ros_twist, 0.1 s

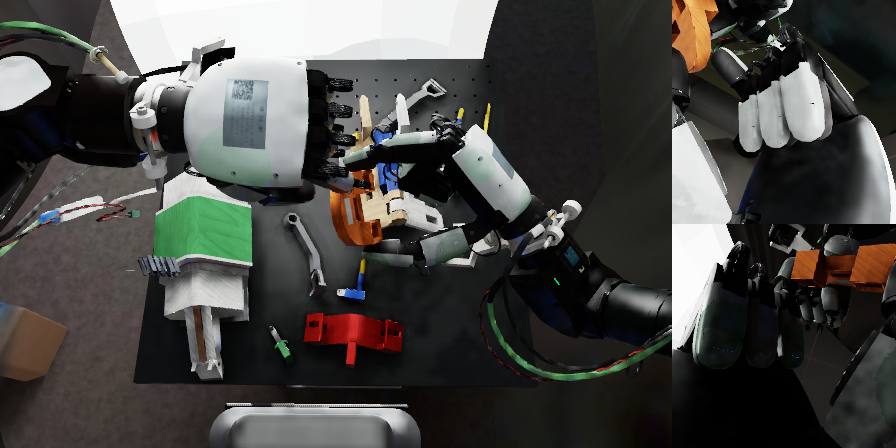R 369 -13 215, -32 93 18, -86 -20 -48, 69, tips 38 118 70, 42 26 81, 23 76 1, 39 72 -12, 53 71 -25. L 367 27 259, -37 -41 -83, -7 -88 47, 21, tips 34 -96 75, 36 -53 81, 15 -76 10, 30 -76 -4, 44 -76 -15. Camera 144 0 700, 39 3 -92, 2 -100 -3

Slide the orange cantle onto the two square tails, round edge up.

right_twist: {linear: {x: 0.000, y: 0.000, z: 0.000}, angular: {x: -0.03, y: 0.01, z: -0.02}}
right_gripper: {position: 0.054}
right_thumb: {thumb_x: 0.000, thumb_y: 0.000, thumb_z: 0.000}
right_index: {index_x: 0.000, index_y: 0.000, index_z: 0.000}
right_middle: {middle_x: 0.000, middle_y: 0.000, middle_z: 0.000}
right_ring: {ring_x: 0.000, ring_y: 0.000, ring_z: 0.000}
right_little: {little_x: 0.000, little_y: 0.000, little_z: 0.000}
left_twist: {linear: {x: -0.009, y: 0.004, z: -0.006}, angular: {x: 0.03, y: 0.08, z: 0.08}}
left_gripper: {position: 0.027}
left_thumb: {thumb_x: 0.000, thumb_y: 0.000, thumb_z: 0.000}
left_index: {index_x: 0.000, index_y: 0.000, index_z: 0.000}
left_middle: {middle_x: 0.000, middle_y: 0.000, middle_z: 0.000}
left_ring: {ring_x: 0.000, ring_y: 0.000, ring_z: 0.000}
left_little: {little_x: 0.000, little_y: 0.000, little_z: 0.000}
